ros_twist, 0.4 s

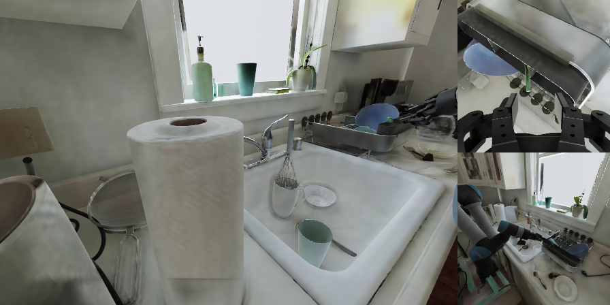R 367 -271 386, 73 -49 -47, 11 77 -63, 40. Camera 210 612 521, 76 -53 -38, -58 -82 -2

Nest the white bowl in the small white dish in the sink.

twist: {linear: {x: -0.053, y: -0.131, z: -0.069}, angular: {x: -0.12, y: 0.39, z: -0.15}}
gripper: {position: 0.041}
